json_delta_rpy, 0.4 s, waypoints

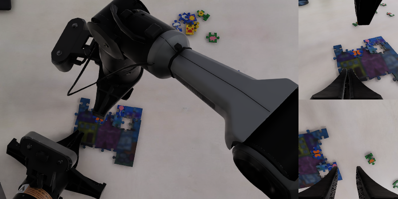R 299 -9 50, 0 0 -100, 91 -42 0, 26. L 214 64 12, 78 -38 -50, -44 -90 -1, 1. Camera 19 -10 831, 31 -6 -95, -1 -100 6

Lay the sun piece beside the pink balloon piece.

{"right": {"position": {"x": 56.8, "y": -48.5, "z": -1.9}, "rotation": {"roll": 0.3, "pitch": 0.0, "yaw": -13.6}, "grip": 0.30}, "left": {"position": {"x": -1.0, "y": 1.2, "z": -2.0}, "rotation": {"roll": 0.4, "pitch": 0.5, "yaw": -0.2}}}
